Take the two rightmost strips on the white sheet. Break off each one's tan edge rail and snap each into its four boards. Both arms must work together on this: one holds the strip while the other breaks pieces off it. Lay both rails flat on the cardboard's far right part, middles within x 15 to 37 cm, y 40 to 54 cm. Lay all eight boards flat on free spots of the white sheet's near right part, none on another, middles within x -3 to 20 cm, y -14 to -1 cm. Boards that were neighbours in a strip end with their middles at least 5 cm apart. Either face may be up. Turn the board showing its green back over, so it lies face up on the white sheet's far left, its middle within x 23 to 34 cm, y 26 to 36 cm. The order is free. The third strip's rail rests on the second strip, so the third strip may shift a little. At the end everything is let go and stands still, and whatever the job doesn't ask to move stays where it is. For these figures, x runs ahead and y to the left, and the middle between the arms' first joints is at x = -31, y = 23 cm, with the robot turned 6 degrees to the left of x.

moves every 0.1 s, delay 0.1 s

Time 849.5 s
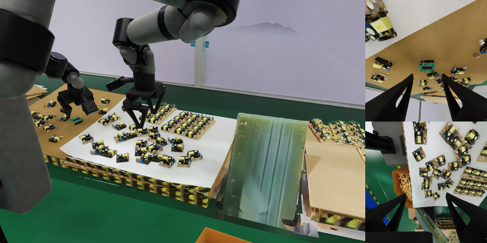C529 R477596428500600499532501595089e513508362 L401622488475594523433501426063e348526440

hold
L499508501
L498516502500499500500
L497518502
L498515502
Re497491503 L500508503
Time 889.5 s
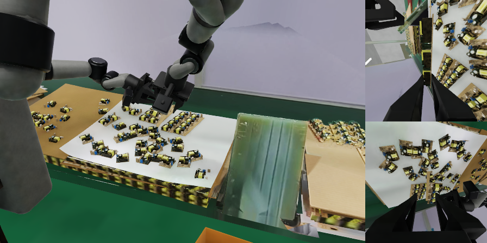C529 R489592441475591534408467522040e511499357 L487600468588543477459590510016e378555438

R489498512501500503500
R495499508
R495503504500501503500
R494506503500501503500
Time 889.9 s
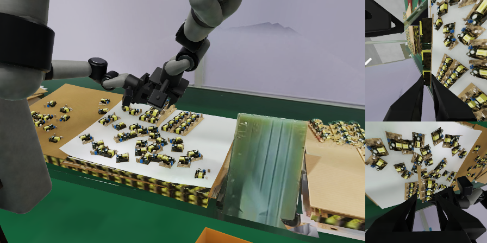C529 R486591445472589535409463521040e511500359 L487600468588543477459590510016e378555438

R493506504500501503500
R494505504500501503500
R496504503500501503500
R496504503
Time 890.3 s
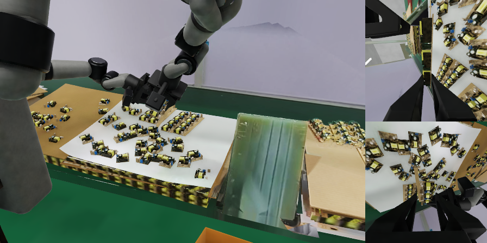C529 R484593446470589535411461522040e512502361 L487600468588543477459590510016e378555438

R494502503501500503500
R494502504501500503500
R496502502
R498501501
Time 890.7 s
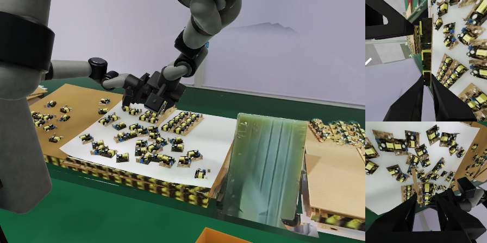C529 R483595447468588535411459522040e512503362 L487600468588543477459590510016e378555438

hold
hold
hold
R497503504501501502500
R496507507500502502500
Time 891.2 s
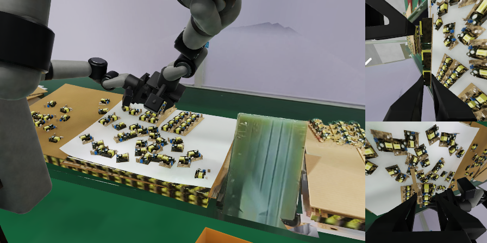C529 R483595447468588536412458522040e512504363 L487600468588543477459590510016e378555438

R495509506
R495509504
R497508503
R498507503
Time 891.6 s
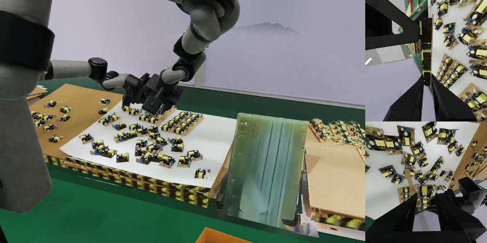C529 R481598449466587536413456523040e512506365 L487600468588543477459590510016e378555438

R499504502
R501503501
R501502500500500499460
R501501500500500499460
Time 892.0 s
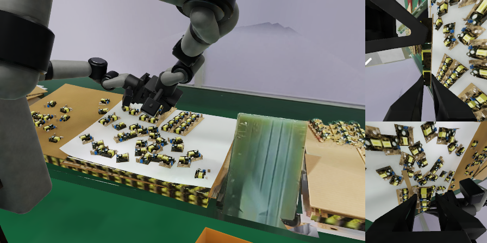C529 R480599450466587536413456523033e512507366 L487600468588543477459590510016e378555438

R499500500500500500474
R499500500500500500477
R499499500500500500477
R499499501500500500477
R498499496
R496498491
R495496488
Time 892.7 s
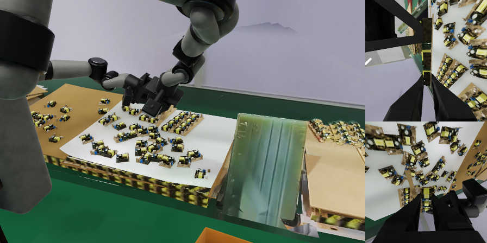C529 R481599449467587536413457524023e512507365 L487600468587543477459590511016e378555438

R494497485
R500486485 L499501502
R509474488 L499501502
R525483491500501496490
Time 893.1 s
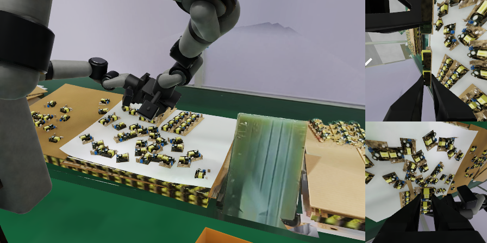C529 R480597444466587535413457524023e512505361 L487600468587542476459591511016e378555438

R532500491499502493490
R527509490497501494490
R530512488496502494490
R532513487497502493490
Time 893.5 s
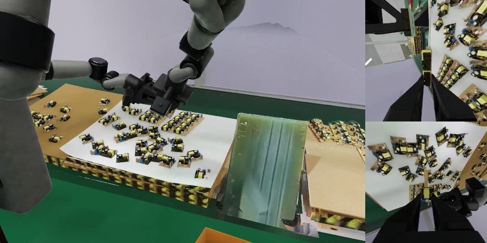C529 R490596442474590536411464526023e512501358 L487600468587542476459591511016e378555438

R529512488497502494490
R529512488497502494490
R531513487497502494490
R530512487497502494490
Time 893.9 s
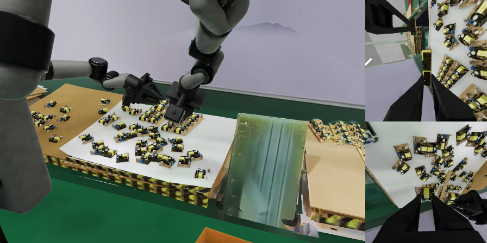C529 R502600439483593533408473529023e512502358 L487600468587542476459591511016e378555438

R531514488497503494490
R530516489497503493490
R528517489497502493490
R524520491497502493490
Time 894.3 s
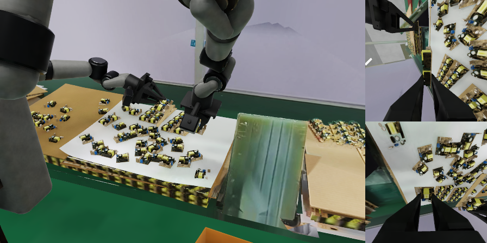C529 R514606434493595530407482533023e512503358 L487600468587542477459591511016e378555438

R523525493496503491490
R513518495497502494490
R505518497498501496490
R505520498498501495490
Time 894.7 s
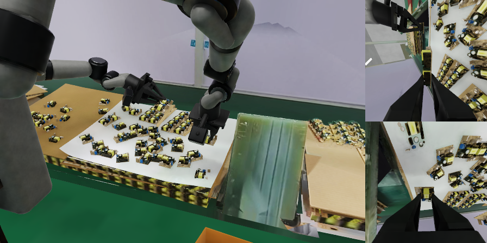C529 R521613432502596527407491537023e513507359 L487600468587542477459591511016e378555438

R505524496498501494490
R503520496498501496490
R503512496498501497490
R503510497
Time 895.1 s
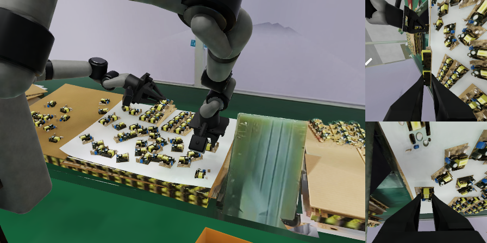C529 R523620432508596526408497538023e513510362 L487600468588542477459591511016e378555438

R502509499
R501510498
R500509498
R500507499
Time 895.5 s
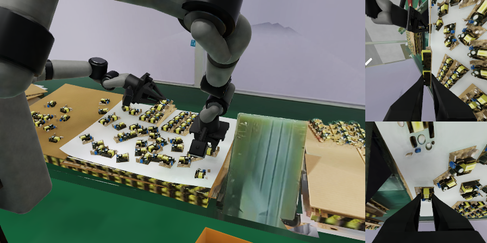C529 R523624431509596525408499539023e513512363 L487600468588542477459591511016e378555438

R500505499
R501505499
R501506499
R501506499
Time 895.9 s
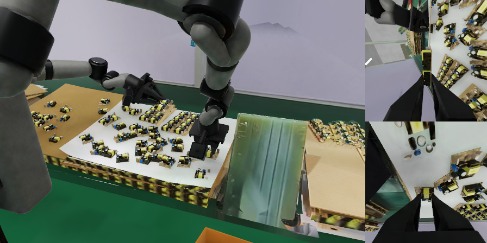C529 R523626431509596525408499539023e513514363 L487600468588542477459591511016e378555438

R500503500
hold
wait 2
R501500501500500500514
R501500500500500500513
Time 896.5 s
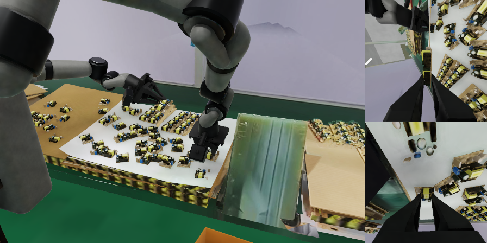C529 R523627431510597524408499539023e513514364 L487600468588542477459591511016e378555438

R500500500500500500512
hold
hold
hold
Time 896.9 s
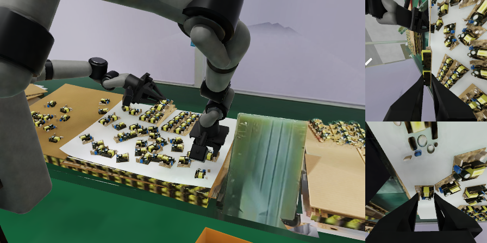C529 R524627431510596524408499539035e513514363 L487600468588542477459591511016e378555438

hold
R500489499
R500477499
R497461505501499503507
R495453510503498506507
R489457512503497508500
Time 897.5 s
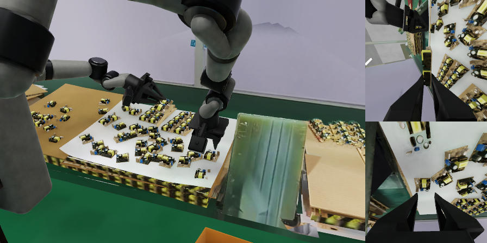C529 R522618432507597525407496538039e513510361 L487600468588542477459591511016e378555438

R485461515503497509500
R475467518503497509500
R468468521503498509500
R466474521503497508500
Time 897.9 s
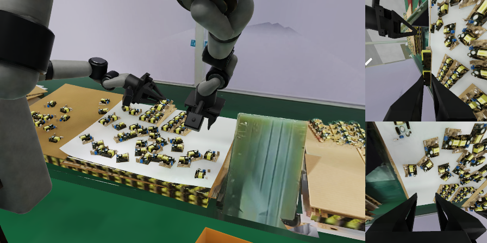C529 R515604438494595529408484534040e512504360 L487600468588542477459591511016e378555438

R469478520503497506500
R470484517502497505500
R470484517501497505500
R470483518501498506500
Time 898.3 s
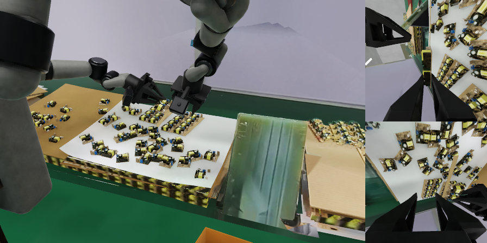C529 R503597445485593532409474531040e512503361 L487600468588542477459591511016e378555438

R471484517502497506500
R474489515502497505500
R478494512501497505500
R480495510501498505500
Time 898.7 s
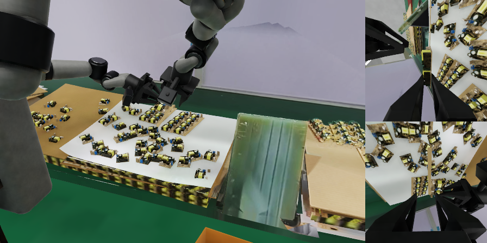C529 R494592452477591534410467528040e512503365 L487600468588542477459591511016e378555438

R484496507501498504500
R490501505501499503500
R492503506501499503500
R492505504501499504500
